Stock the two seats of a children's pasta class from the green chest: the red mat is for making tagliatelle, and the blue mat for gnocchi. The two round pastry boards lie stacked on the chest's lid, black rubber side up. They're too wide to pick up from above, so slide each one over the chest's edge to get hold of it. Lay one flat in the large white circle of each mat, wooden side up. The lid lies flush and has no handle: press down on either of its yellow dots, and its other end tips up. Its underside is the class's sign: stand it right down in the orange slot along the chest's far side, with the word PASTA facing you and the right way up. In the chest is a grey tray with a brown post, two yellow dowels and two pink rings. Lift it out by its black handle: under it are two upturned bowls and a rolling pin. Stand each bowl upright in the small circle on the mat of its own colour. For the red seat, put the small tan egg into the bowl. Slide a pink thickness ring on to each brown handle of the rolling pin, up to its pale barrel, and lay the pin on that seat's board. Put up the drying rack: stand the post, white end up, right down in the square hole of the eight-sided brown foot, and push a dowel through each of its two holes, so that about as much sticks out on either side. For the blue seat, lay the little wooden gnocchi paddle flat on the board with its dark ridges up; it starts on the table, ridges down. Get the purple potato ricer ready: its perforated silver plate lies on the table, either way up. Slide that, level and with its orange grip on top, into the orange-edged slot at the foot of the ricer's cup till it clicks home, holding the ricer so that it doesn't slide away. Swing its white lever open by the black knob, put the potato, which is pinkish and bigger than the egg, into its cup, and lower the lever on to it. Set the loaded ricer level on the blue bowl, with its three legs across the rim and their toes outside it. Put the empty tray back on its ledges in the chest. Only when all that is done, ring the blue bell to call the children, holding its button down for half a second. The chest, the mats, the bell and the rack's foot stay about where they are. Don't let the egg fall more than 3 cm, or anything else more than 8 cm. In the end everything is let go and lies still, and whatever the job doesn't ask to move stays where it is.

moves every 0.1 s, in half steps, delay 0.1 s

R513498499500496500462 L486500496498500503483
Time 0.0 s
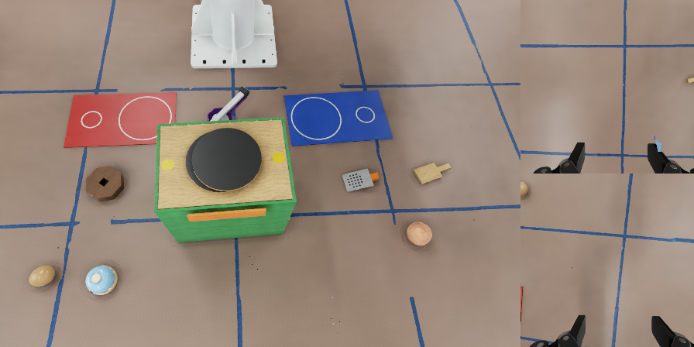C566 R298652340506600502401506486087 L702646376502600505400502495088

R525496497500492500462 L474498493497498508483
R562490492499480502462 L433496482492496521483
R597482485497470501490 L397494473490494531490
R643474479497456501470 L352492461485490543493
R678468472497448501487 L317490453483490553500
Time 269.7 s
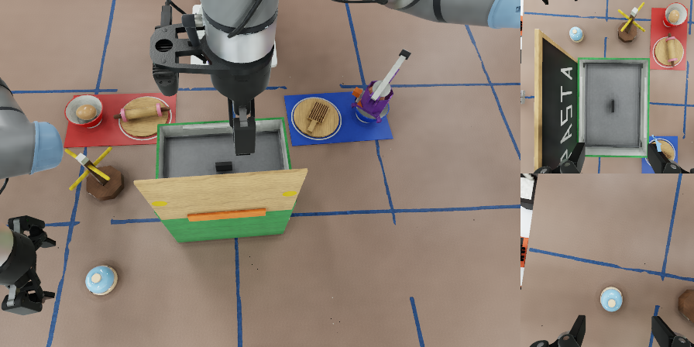C566 R413664273500600500479500598087 L497617321500600500490500600087

hold
hold
hold
hold
hold
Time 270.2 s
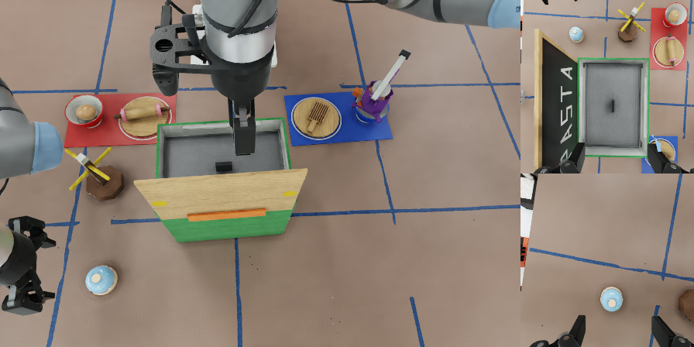C566 R413664272500600500479500598087 L497617321500600500490500600087

done
